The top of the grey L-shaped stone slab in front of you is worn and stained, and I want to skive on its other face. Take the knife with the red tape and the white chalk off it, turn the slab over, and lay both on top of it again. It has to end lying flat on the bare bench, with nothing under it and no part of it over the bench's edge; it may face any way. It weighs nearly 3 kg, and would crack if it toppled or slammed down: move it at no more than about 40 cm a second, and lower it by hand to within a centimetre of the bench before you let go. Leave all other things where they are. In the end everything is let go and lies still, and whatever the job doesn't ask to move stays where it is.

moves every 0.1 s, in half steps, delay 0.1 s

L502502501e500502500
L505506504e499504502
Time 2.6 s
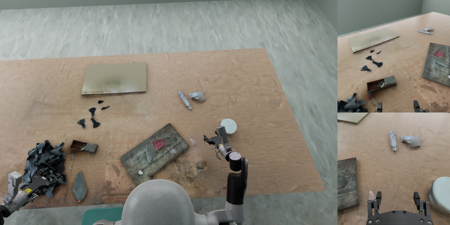C562 R566773357471556578594500535070e580766232 L356739294534556575590503457070e383709184

L511514505500502497500e499510504
L518520509500504493500e498516506
L525526513500506493500e498522509
L531530518500506493500e496526512
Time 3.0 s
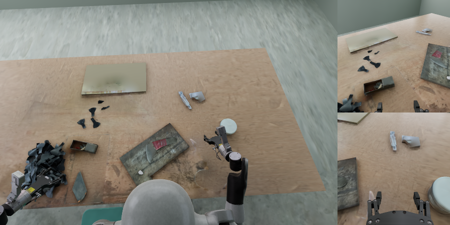C562 R566773357471556578594500535070e580766232 L358743295537556574590500455070e383712184

L538532523502508491500e497530515
L547536527503510490500e497534518
L556538531503512490500e496536522
L564538534503514490500e495540526
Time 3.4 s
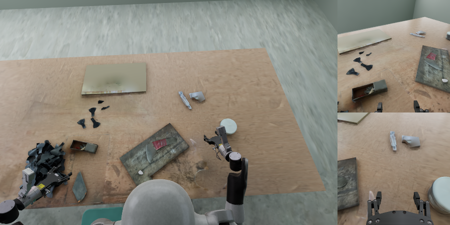C562 R566773357471556578594500535070e580766232 L367750300545552572587494450070e382718188

L572536540504516488500e495540531
L581534542504520488500e494542535
L588530542504522491500e495542541
L596526545504522491500e495540544
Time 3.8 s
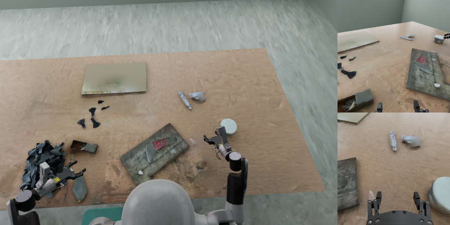C562 R566773357471556578594500535070e580766232 L382758307557547567579488440070e381726194

L603522546504524491500e495538548
L610518546506528492500e493538554
L615512542506530495500e495534558
L619506537507530498500e493530560
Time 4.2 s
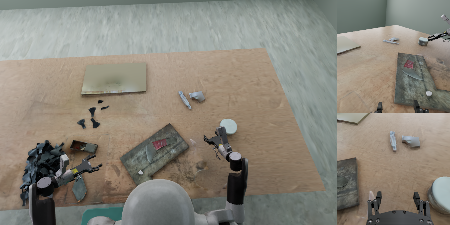C562 R566773357471556578594500535070e580766232 L403764316571542556567485427070e380734204

L620504533507532498500e494526562
L620502526507534500500e493522567
L617498519508534503500e494516570
L615496512508536506500e494510570
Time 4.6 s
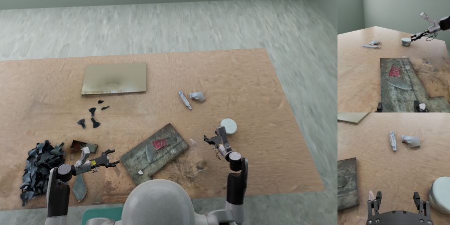C562 R566773357471556578594500535070e580766232 L428766321583539540548488413070e379739217

L610496506508536509500e492504571
L604496500510536510500e492496571
L595500493509534512500e494492570
L584504487509534514500e493486567
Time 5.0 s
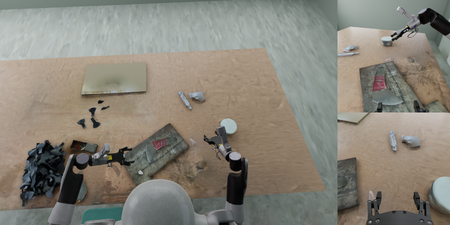C562 R566773357471556578594500535070e580766232 L450766322588543520525494403070e378740231

L573506484510532517500e493480567
L563510482509532519500e493476564
L551514478509530522500e495470561
L539518477509530522500e494466555
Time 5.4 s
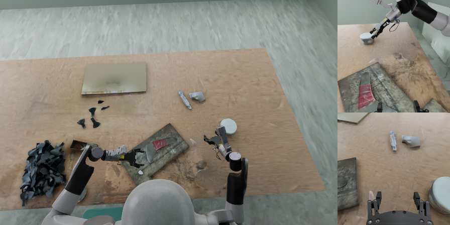C562 R566773357471556578594500535070e580766232 L465769318585553503502501400070e377736244

L527522477509528522500e495464551
L515524479509524524500e494460545
L505526479508522526500e495458541
L494526481507522525500e494456538
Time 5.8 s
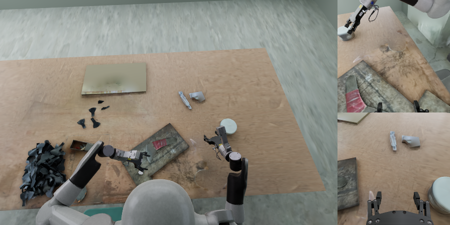C562 R566773357471556578594500535070e580766232 L470774312574566491483506402070e376728254

L485526484508520523500e495456534
L478526486508518523500e495456526
L471526489505514524500e495458524
L469522492506512522500e496458519
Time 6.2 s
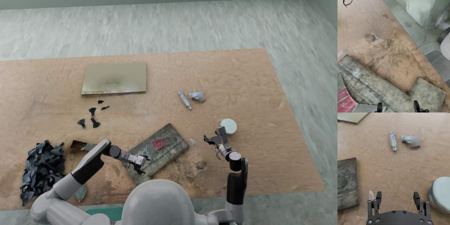C562 R566773357471556578594500535070e580766232 L467780309560578484468505405070e375720260

L465520494506512522500e497460515
L462518494505510521500e498462513
L464516496504508518500e496464509
L462514497504508515500e497468508
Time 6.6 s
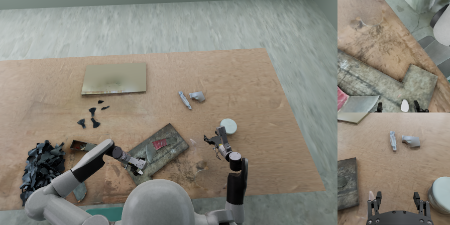C562 R566773357471556578594500535070e580766232 L460785307546587483460503408070e374712264

L465512497502506514500e496472505
L468510499503504512500e498476503
L473506500502504511500e499480502
L477504501501502508500e499484502
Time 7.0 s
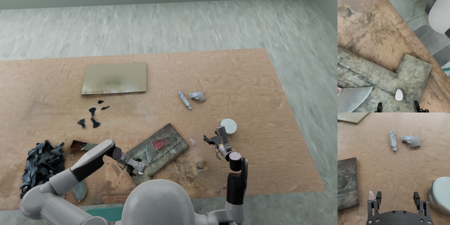C562 R566773357471556578594500535070e580766232 L453788306537591483457501410070e374707265

L484504501502502507500e498488499
L490502500e498492499
L496500499e498496499
hold
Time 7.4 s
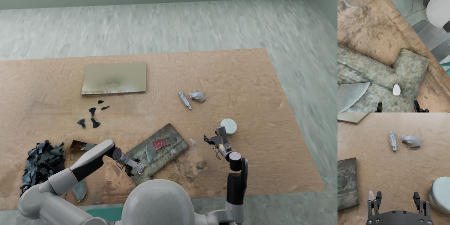C562 R566773357471556578594500535070e580766232 L450788306533593483455500411070e374705265

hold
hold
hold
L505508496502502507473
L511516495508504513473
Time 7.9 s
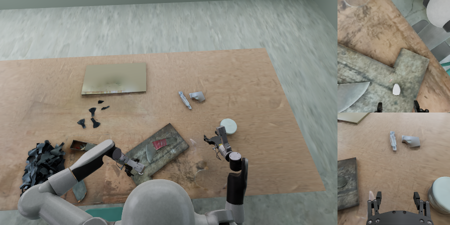C562 R566773357471556578594500535070e580766232 L450788306532593484456500410065e374705265

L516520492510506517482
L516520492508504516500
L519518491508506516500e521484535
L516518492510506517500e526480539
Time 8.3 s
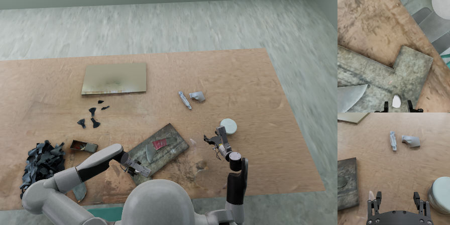C562 R566773357471556578594500535070e580766232 L452793305521597489454500411043e377705270

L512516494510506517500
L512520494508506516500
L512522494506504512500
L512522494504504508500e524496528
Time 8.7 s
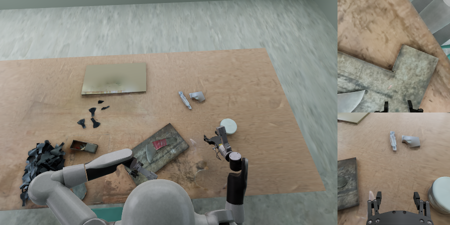C562 R566773357471556578594500535070e580766232 L455796304509599495451500413043e382703277

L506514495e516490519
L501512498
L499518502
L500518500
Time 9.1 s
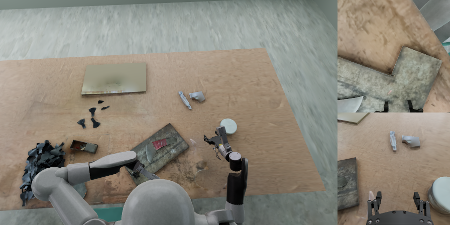C562 R566773357471556578594500535070e580766232 L456800304507600497450500414043e384702280

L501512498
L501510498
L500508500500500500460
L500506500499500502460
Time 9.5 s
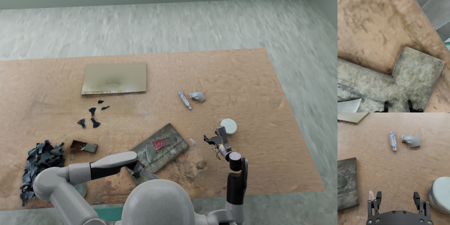C562 R566773357471556578594500535070e580766232 L456802304506600497450500413036e385704280

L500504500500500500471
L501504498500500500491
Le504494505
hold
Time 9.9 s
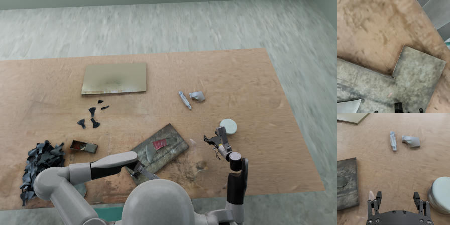C562 R566773357471556578594500535070e580766232 L456803304506600496450500413000e385704280

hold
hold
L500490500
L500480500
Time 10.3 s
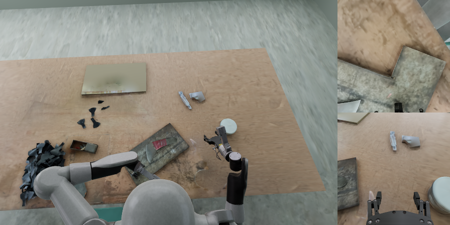C562 R566773357471556578594500535070e580766232 L456802303506600496450500414000e385703281

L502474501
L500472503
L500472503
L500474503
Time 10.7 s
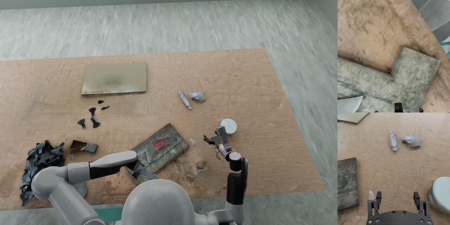C562 R566773357471556578594500535070e580766232 L456798303506600496450500414000e385701280

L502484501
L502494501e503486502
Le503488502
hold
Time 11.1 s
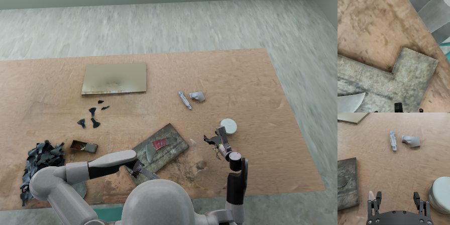C562 R566773357471556578594500535070e580766232 L456795304506600496450500413000e384699280

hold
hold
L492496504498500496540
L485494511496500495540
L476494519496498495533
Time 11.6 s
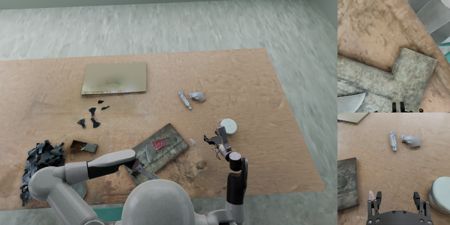C562 R566773357471556578594500535070e580766232 L455795304508600495449500414019e384698279

L477494518496500492513
L477492518496498492500
L477492518498498493500e488484486
L479492519498498493500e491482488
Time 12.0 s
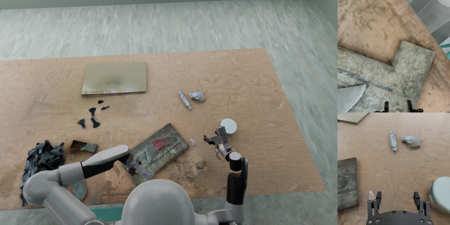C562 R566773357471556578594500535070e580766232 L451794307513599492449500414041e380697275

L476492519496498495500
L483494513
L486496509498498496500
L486496509496498495500
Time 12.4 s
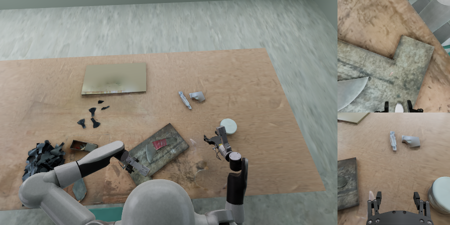C562 R566773357471556578594500535070e580766232 L448792310517598490449500414041e379695274

L483496513
L487494511498500496500
L489494512
L489494512498498496500e501484498
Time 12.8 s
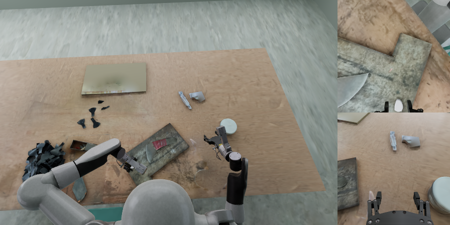C562 R566773357471556578594500535070e580766232 L445792311519597488449499414041e378695272

L491494508e500482500
L487496511500500497500
L491498508
L490498507500498497500
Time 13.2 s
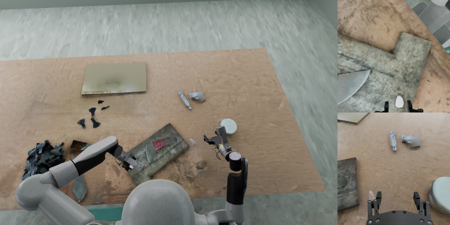C562 R566773357471556578594500535070e580766232 L444791313522597487449500414041e378693272

L491498506
L491498506497498498500e502488501
L494498505e505486504
L491498508
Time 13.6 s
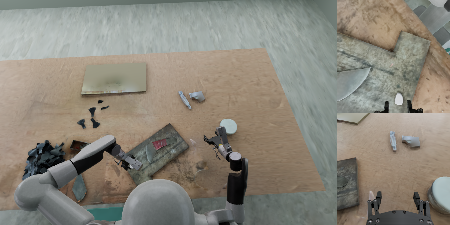C562 R566773357471556578594500535070e580766232 L442790314524596485450500414041e378692272

L492496507500500497500
L491496506
L491498506498498496500
L492498507
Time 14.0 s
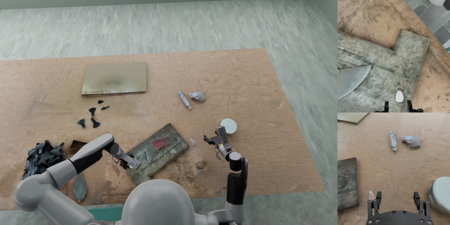C562 R566773357471556578594500535070e580766232 L441790315525596485449500414041e378691272

L491498506e503486502
L496498502e505486504
L498498503
hold
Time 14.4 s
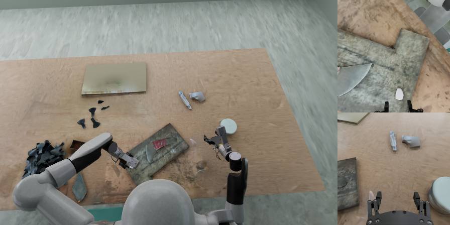C562 R566773357471556578594500535070e580766232 L440790316526595484450500414041e378690272

hold
L501510498504500505500
L502518494508502513500
L504522488510504517500
L505522489510504517500
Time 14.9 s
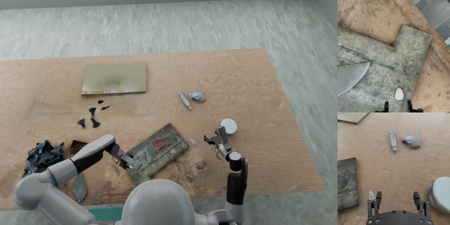C562 R566773357471556578594500535070e580766232 L439792315520597488450500414041e379690273

L505522489508502516500
L504522491510502517500
L504524491506502512500
L504524491502502507500
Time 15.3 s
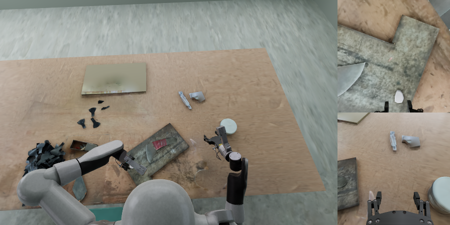C562 R566773357471556578594500535070e580766232 L440796314508600495449500414041e381689276

L499524494e501522506
L502524494e497526500
L501518496
L498512499
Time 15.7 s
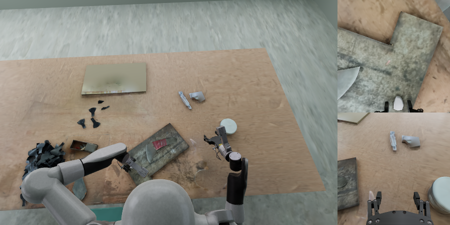C562 R566773357471556578594500535070e580766232 L441801313506600496448500415041e382692277

L499508502
L500506500500500500460
L502504501500500500460
L502502501500500500472
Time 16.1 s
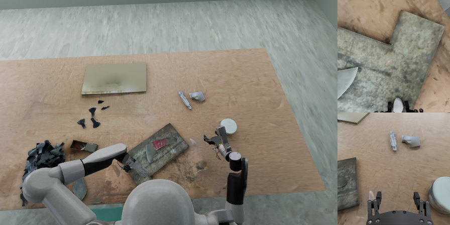C562 R566773357471556578594500535070e580766232 L440802313506600496448500415025e382693278

L500502500500500500480
L500502500500500500480
L500502500500500500480
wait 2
L500492500
L500482500
L500474503
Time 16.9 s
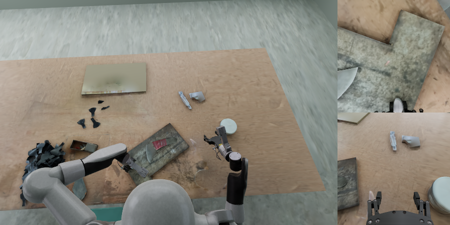C562 R566773357471556578594500535070e580766232 L440802313506600496448499415021e382693278

L500472503
L500472503
L502472501
L502482501
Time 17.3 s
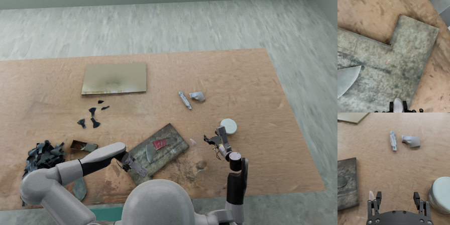C562 R566773357471556578594500535070e580766232 L440797313506600496448499415021e381691276

L500492503
hold
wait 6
R474504498496486495500
R448508497492472487500
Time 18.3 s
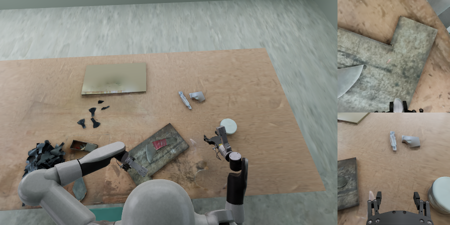C562 R565774357470556577593499537070e581765233 L440795313506600496448500415021e381690276

R441508499492468484500
R443506500492468484500
R443506500492468484500
R443506500492468484500
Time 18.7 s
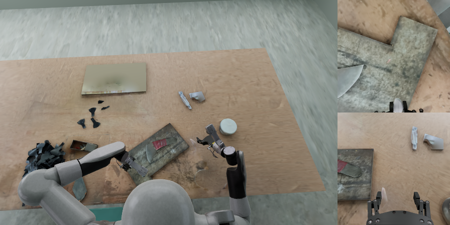C562 R552776356460564565582494557070e590760240 L440795313506600496448500415021e381690276

R443506500492468484500
R442506502493468485500
R443504503495468484500
R443504503495466484500
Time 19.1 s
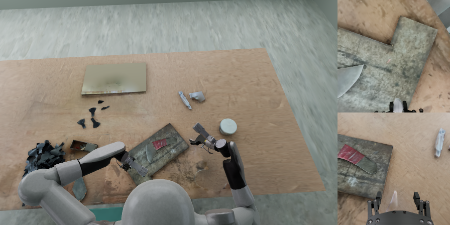C562 R539778355453573550565490575070e597754252 L440795313506600496448500415021e381690276

R443502503493466485500
R443502503492468484500
R442500505493468485500
R441500506493468485500
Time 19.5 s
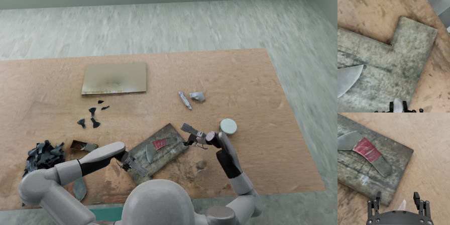C562 R527780354451581533543490590070e597747266 L440795313506600496448500415021e381690276

R439500505493468485500
R438500504495468486500e478450578
R438500504495468486500e473444577
R445500507495468484500
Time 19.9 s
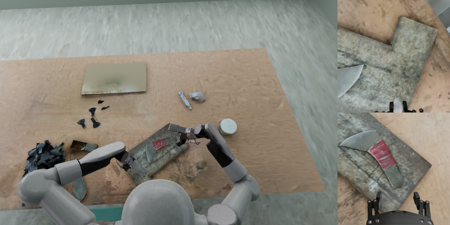C562 R514782354453587516520492598070e592739281 L440795313506600496448500415021e381690276

R464496506497480490500
R466498505498484493500
R464504501496480492500e471460543
R458502499496480492500e470452545
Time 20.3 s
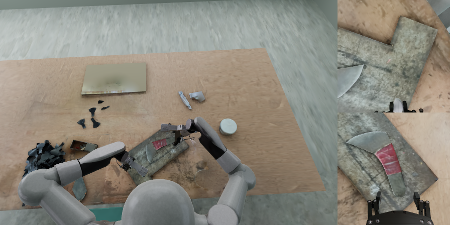C562 R506783353458591505503495600070e586733291 L440795313506600496448500415021e381690276

R484496508500490493500
R484496505499492494500
R480502500496490495500
R478500499498490496500e481466523
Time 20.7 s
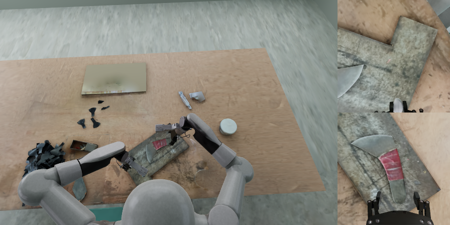C562 R501783354462593500494497600070e581727297 L440795313506600496448500415021e381690276

R484500501500492497500e489462522
R492498507502492494500
R488500503499492494500
R484502501498492496500
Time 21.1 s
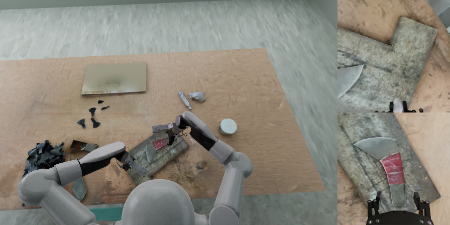C562 R498783354465593497488499599070e578722300 L440795313506600496448500415021e381690276

R489500502500494497500e487470515
R494500501e497472510
R502496507
hold
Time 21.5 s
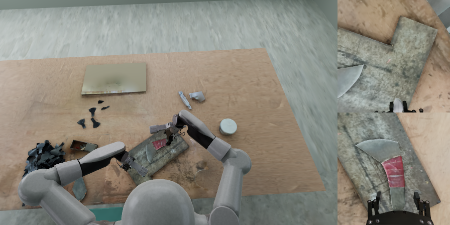C562 R496783353466594495484500599070e576718303 L440795313506600496448500415021e381690276

hold
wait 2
R496510499501498496500 L494500495500496500490
R491522496500494493500 L486500492500492500490
R486524495502492491500 L484500491500492500490
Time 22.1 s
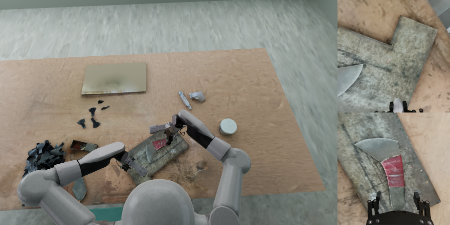C562 R496785354468595495483500599070e575717303 L440795313506600496450500414021e380690275

R486524495502494491500e478478513 L483502490500492500490
R486524492502494491500e478474513 L483502490500492500490
R493520500504492488500 L483502490500492500490
R488520496503492490500 L484502491500492500490
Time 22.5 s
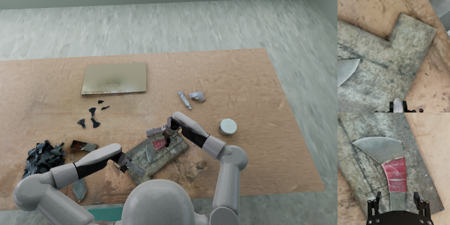C562 R493790352475597495479500598070e570715305 L436795311506600497455500411021e378691271

R486524495502494491500 L483502490500492500490
R489522495502494494500 L484502491500492500490
R491524496502494491500e477484508 L483502490500492500490
R489526495502494491500e469482509 L483500490500492500490
